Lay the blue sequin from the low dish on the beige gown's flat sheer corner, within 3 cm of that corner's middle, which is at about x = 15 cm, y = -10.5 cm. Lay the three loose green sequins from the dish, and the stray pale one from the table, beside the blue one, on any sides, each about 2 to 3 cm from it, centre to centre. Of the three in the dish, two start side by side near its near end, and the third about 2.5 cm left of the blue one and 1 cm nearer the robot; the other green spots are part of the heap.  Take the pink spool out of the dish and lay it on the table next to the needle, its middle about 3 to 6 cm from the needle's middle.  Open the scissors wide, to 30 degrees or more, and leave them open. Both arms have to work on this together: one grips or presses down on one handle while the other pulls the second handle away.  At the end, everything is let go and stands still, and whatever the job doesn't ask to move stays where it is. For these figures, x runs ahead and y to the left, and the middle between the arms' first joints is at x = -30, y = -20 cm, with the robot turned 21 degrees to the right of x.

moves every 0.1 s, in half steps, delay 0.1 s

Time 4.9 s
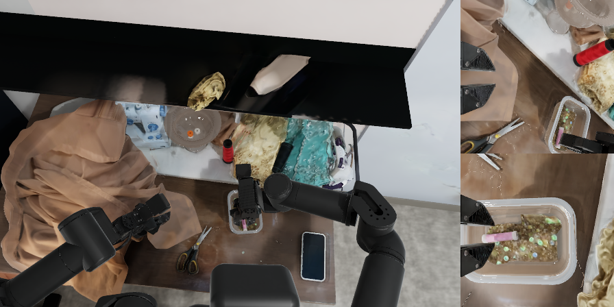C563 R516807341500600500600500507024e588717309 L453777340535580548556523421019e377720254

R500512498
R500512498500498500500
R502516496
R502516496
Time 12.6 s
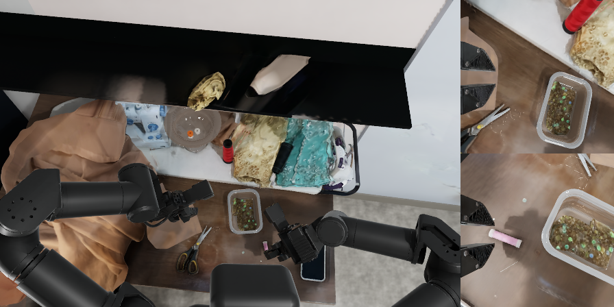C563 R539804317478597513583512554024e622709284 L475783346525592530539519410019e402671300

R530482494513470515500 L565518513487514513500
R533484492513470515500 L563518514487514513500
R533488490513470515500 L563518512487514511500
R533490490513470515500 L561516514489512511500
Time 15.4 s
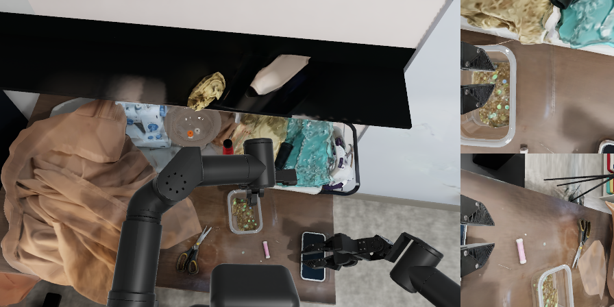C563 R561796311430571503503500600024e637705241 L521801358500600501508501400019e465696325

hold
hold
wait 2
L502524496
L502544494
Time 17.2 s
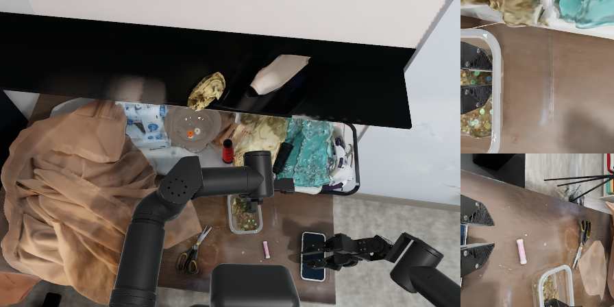C563 R561797311430571503504500600024e637705241 L521816357500600501508501400019e465710325

hold
hold
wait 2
L500502502
L500504502
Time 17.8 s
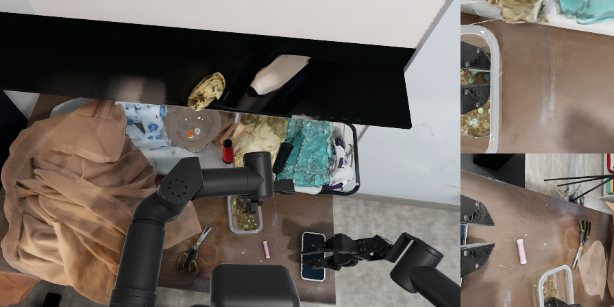C563 R561797311430571503504500600024e637705241 L521817357500600500508500400019e465711324

L500500500
L500500500
hold
hold
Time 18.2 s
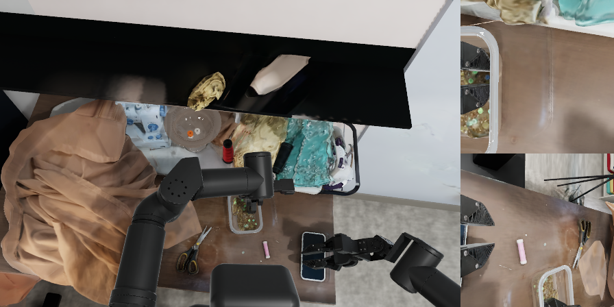C563 R561797311430571503503500600024e637705241 L521817357500600501508501400019e465712324

hold
hold
L500500500500500500487
L500500500500500500487
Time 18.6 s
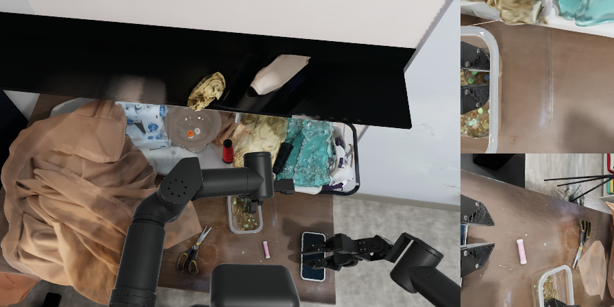C563 R561797311430571503503500600024e637705241 L521817357500600501508501400017e465712324

L500500498500500500491
hold
hold
hold
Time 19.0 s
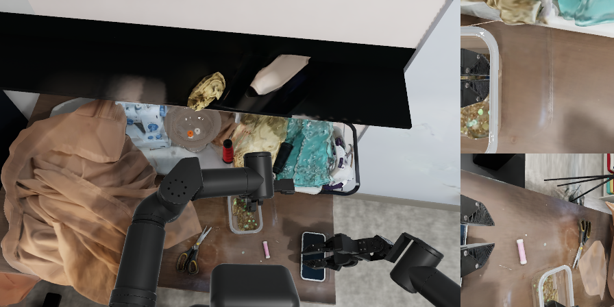C563 R561797311430571503503500600024e637705241 L521817357500600501508501400006e465712324

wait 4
L498472502
L496442502
L470424506
L440424504
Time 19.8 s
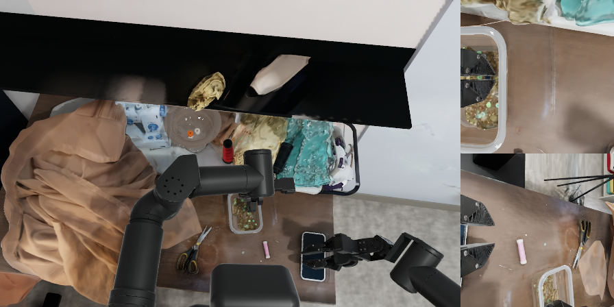C563 R561797311430571503503500600024e637705241 L520810355500600499508499400007e462708325

L424454503
L428478499
L426494493
L454496501e462476497
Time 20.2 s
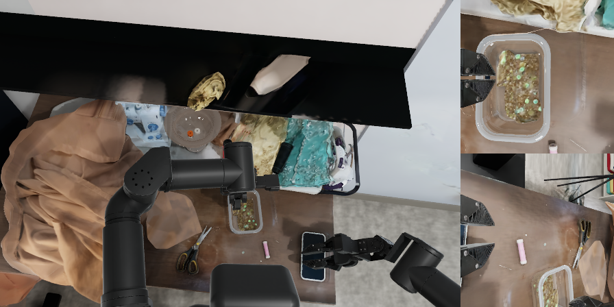C563 R561797311430571503503500600024e637705241 L506803354500600500508500400007e447702326

L456500501e466474496
L442500502
L422504499
L454502501
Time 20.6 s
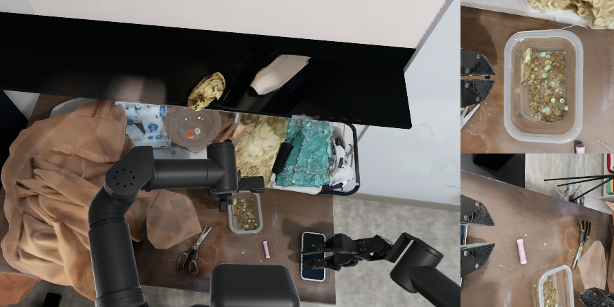C563 R561797311430571503503500600024e637705241 L495804352500600500508500400007e437699325

L456504501
L444508498e455482487
L424512497e443482482
L454506501
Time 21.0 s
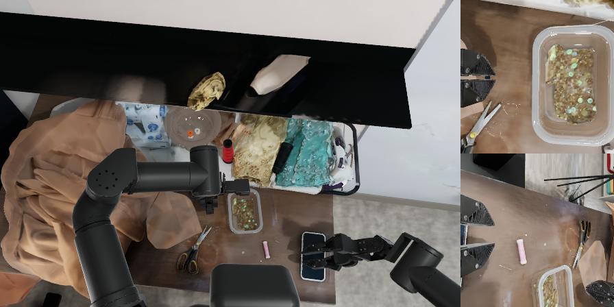C563 R561797311430571503503500600024e637705241 L484806351500600500508500400007e428698323

L454506499
L444508494
L422514491
L456508493
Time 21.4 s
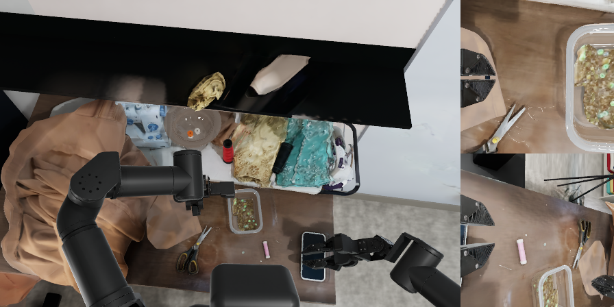C563 R561797311430571503503500600024e637705241 L473808350500600501508501400007e419697320

L456508493498502500500
L452510495
L442514492
L456512493
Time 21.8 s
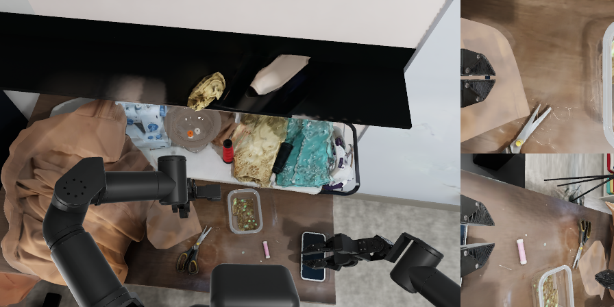C563 R561797311430571503503500600024e637705241 L463811349500600501507501400007e412696316

L474506496
L482510499
L490514499
L486516497
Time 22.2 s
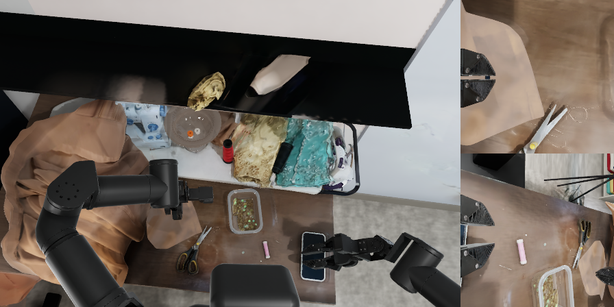C563 R561797311430571503503500600024e637705241 L458813348500600501507501400007e408697314

L488516497
L490514501
L492512501
L490512501
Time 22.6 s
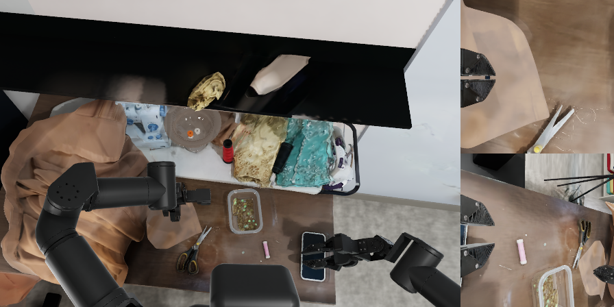C563 R561797311430571503503500600024e637705241 L456816348500600500507500400007e408698313

L490512499
L494506500
L498502502
L498500504
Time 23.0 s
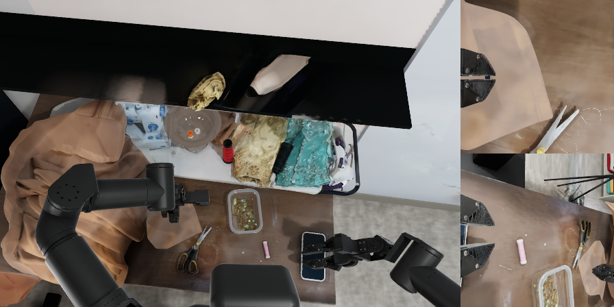C563 R561797311430571503503500600024e637705241 L455818347500600500507500400007e407699313

L498500504
L498500504
L498500504
L498500504
L498500504
L498500504500500500512
L498500504500500500512
L498500504502500500510
L497500508502500500505
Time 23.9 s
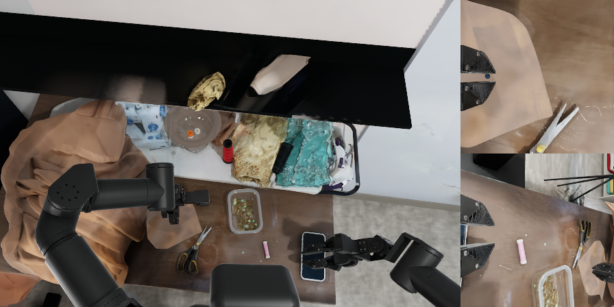C563 R561797311430571503503500600024e637705241 L455818346500600499507499400013e407699313

L497500510
L497500512
L497500512
L509476513
L521450514
L549448515
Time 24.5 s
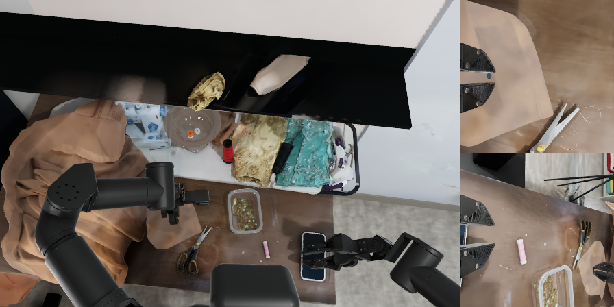C563 R561797311430571503503500600024e637705241 L456816347500600499508499400016e408698314

L569462515
L571472513
L571478513
L573484515
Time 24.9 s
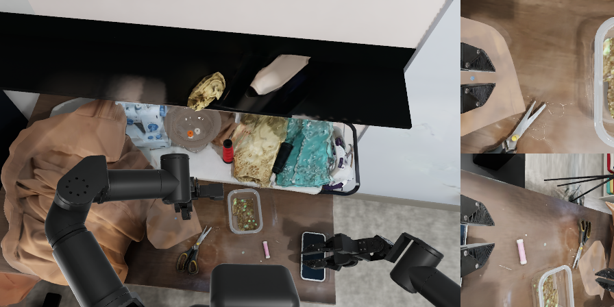C563 R561797311430571503503500600024e637705241 L468809349500600499508499400017e415696318

L573484515
L573484513
L575484513
L575484513
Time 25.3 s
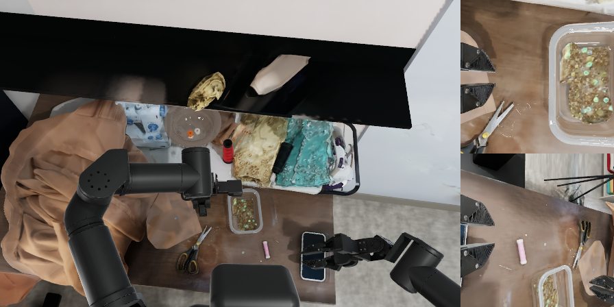C563 R561797311430571503503500600024e637705241 L482806350500600499508499400017e426696322

L573486513
L573488513
L573490511
L571496511
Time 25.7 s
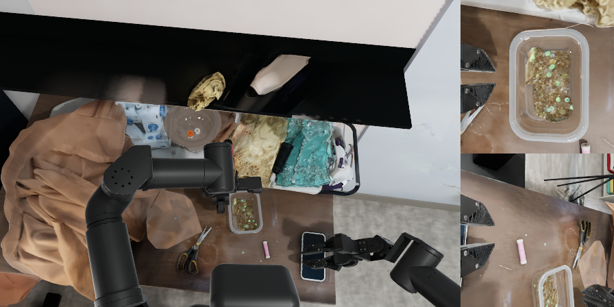C563 R561797311430571503503500600024e637705241 L496803352500600499507499400017e439697326

L565502511
L556506506e558502502
L546504503
L526502504
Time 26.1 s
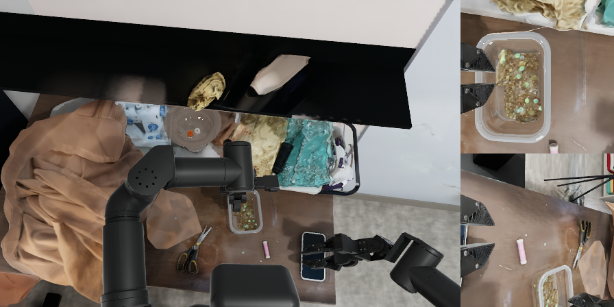C563 R561797311430571503503500600024e637705241 L509804354500600500507500400017e450699327

L514508503
L510516501
L510520497
L508516497
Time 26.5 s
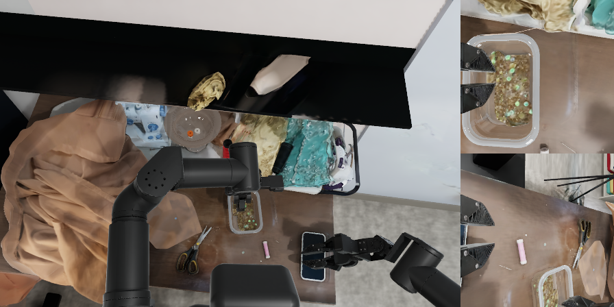C563 R561797311430571503503500600024e637705241 L512806355500600500508500400017e454700326

L508514499
L508512501
L508514499
L506512496
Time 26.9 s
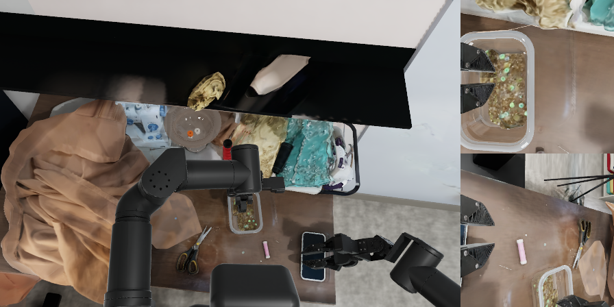C563 R561797311430571503503500600024e637705241 L513809355500600500508500400017e456702326

L504506496
Le500510500
Le500510500
L502500494
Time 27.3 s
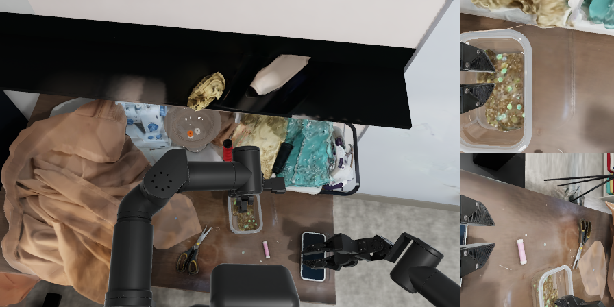C563 R561797311430571503503500600024e637705241 L513810355500600501507501400017e457704326

hold
hold
hold
hold
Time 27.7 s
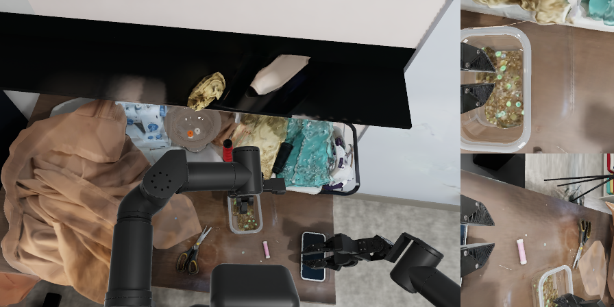C563 R561797311430571503503500600024e637705241 L514811354500600500507500400017e456704326

hold
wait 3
L506510500
L510516501
L512520499
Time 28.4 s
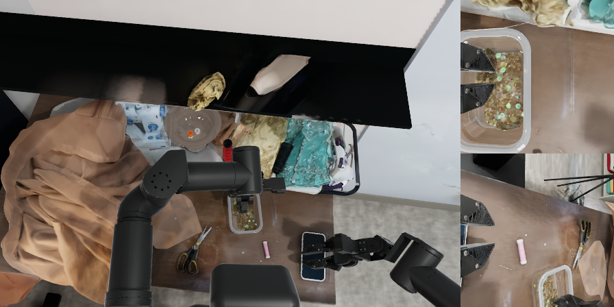C563 R561797311430571503503500600024e637705241 L514811355500600500508500400017e457705326

L510516501
L504514500
L502514498
L500518498
